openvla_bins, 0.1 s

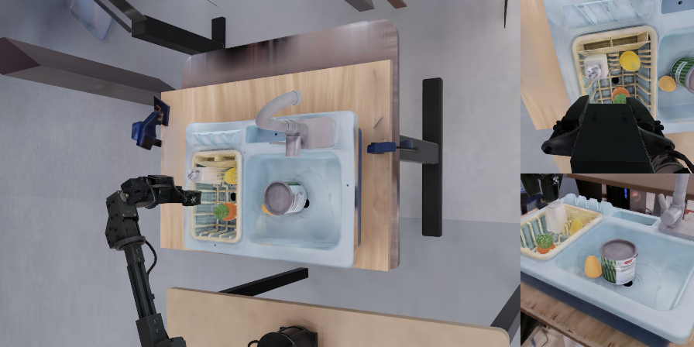R -145 43 916, 57 0 82, 82 13 -56, 45. Camera 820, -58 -1 -82

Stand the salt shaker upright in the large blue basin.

126 123 129 127 128 126 227
